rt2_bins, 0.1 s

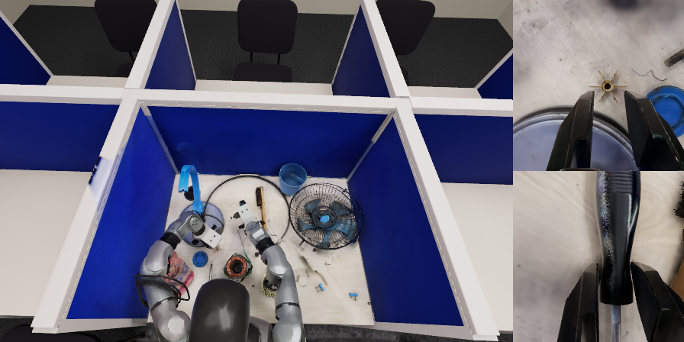R 406 -13 19, 54 16 -83, 47 -87 14, 22. L 285 119 59, -26 -40 -88, -85 52 2, 23. Camera 56 -48 1059, 49 2 -87, 7 -100 1

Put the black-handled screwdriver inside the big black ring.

0 129 128 128 129 126 128 255 128 128 128 128 128 128 180
